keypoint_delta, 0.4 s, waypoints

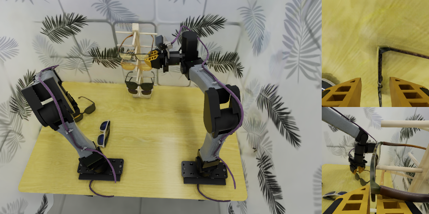R -59 549 560, -100 4 0, -1 -5 100, 4. L -430 805 449, 10 98 -14, -63 18 76, 30. Camera 871, 0 86 52, 100 0 0

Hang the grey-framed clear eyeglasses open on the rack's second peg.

R504499512499496505499498496 L502531498495501508499502500
